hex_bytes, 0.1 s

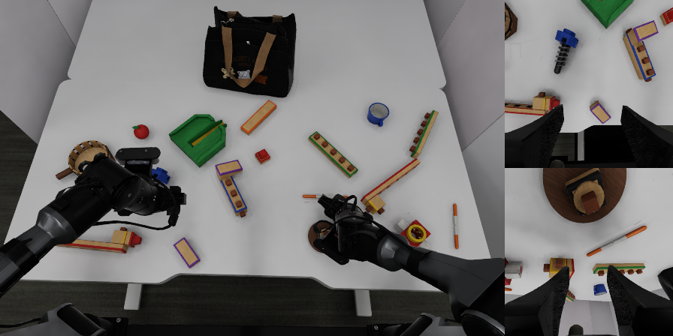R 222 771 272, 20 83 52, -82 -15 56, 46. L -190 671 250, 6 98 21, 100 -6 -1, 70. Camera 848, 0 90 45, 100 0 0

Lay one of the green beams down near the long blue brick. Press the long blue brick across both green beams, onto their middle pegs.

7E080E81980F8058608D68268598528227E07C8651
